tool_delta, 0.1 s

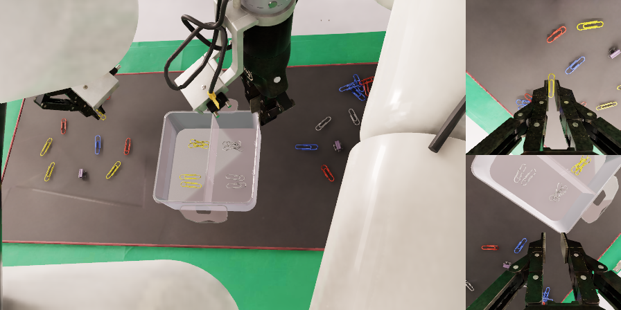R -95 779 440, -15 99 1, -52 -9 85, 19. L -353 813 487, 4 100 -1, -66 1 -75, 7. Camera 865, -15 89 43, 99 17 0

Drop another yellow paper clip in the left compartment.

R478491498503496497501 L530488485503503508493
